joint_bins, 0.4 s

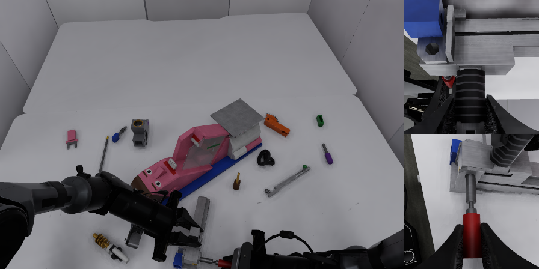R joints 51 103 -18 -7 -36 -19, 169 -34 44, 33 63 -70, 94 -26 20, 15. L joints -23 107 -48 -71 55 -43, 220 35 86, -22 -76 -62, 96 -26 -2, 24. Camera 7 37 688, 63 -5 -77, -8 -100 0

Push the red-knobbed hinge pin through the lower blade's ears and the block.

131 129 123 131 132 128 0 127 127 128 128 128 128 0
